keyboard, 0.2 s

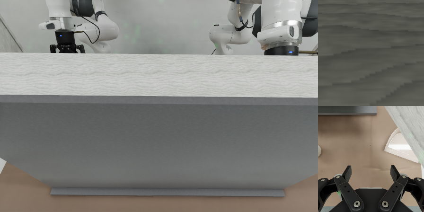R -411 606 684, 0 88 -47, -100 0 0, 87. L 314 393 278, 0 60 -80, -100 0 0, 88. Camera 879, 1 80 60, 100 -1 0

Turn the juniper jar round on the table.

L> d1 r5 w7
